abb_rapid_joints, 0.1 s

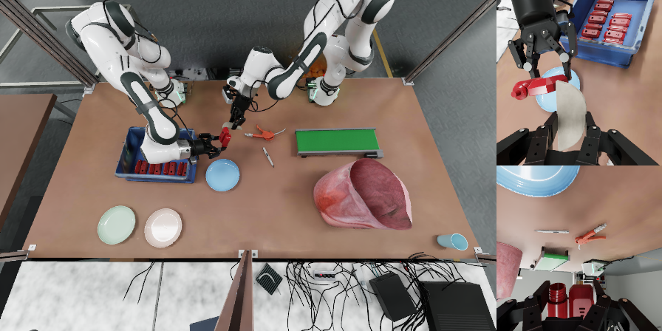R joints -4 21 26 -115 58 112 49, 447 -123 232, -41 77 -49, -88 -48 -1, 64. L joints -39 10 -20 -121 28 161 -9, 365 -65 273, 35 -41 -84, -92 -34 -22, 40. Camera 869 24 1056, -34 -1 -94, 0 100 -2
T_ROB_R: MoveAbsJ [-3.6,21.2,26.3,-115.1,58.2,112.1,49.2], vmax, fine, tool0;
T_ROB_R: g_MoveTo 64.1;
T_ROB_L: MoveAbsJ [-39.2,9.9,-20.2,-120.9,28.1,160.6,-8.8], vmax, fine, tool0;
T_ROB_L: g_MoveTo 40.1;

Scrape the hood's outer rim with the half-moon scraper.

T_ROB_R: g_MoveTo 24.3;
T_ROB_L: MoveAbsJ [-38.4,7.4,-20.7,-122.2,26.2,160.0,-7.4], vmax, fine, tool0;
T_ROB_L: g_MoveTo 0.0;
